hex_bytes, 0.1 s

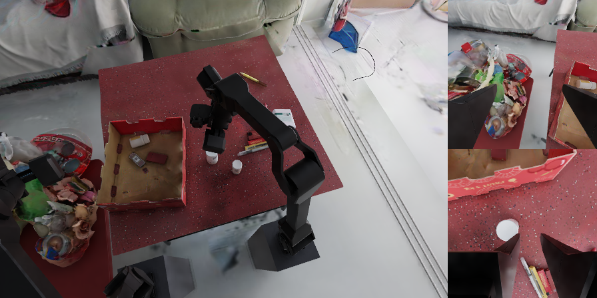R -37 672 383, -24 97 5, 13 -2 99, 27. L -471 516 189, -43 65 62, 86 8 51, 86. Camera 802, -1 90 44, 100 1 0

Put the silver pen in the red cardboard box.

6A97CF81186B8306DDADC800800800800800800000
